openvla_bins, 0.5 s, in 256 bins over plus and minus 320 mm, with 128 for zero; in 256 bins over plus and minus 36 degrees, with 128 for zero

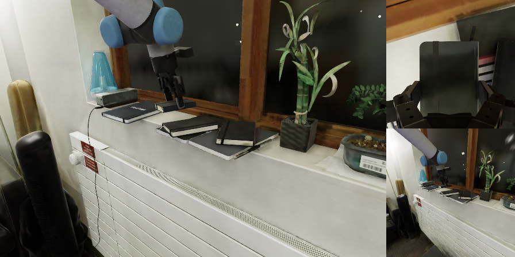R -59 -85 830, 20 88 44, 52 28 -81, 68. Camera 271, -2 -94 -34

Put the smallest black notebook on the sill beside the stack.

121 141 141 128 116 125 82
